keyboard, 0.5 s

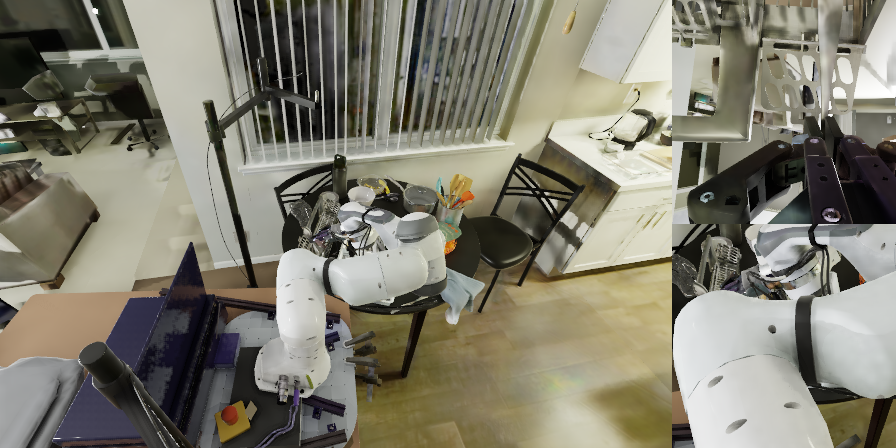R -101 978 1045, -84 50 21, -21 6 -98, 9. Camera 1211, 0 65 76, 100 0 0

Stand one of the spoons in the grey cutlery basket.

> d4 f52 w1 x9
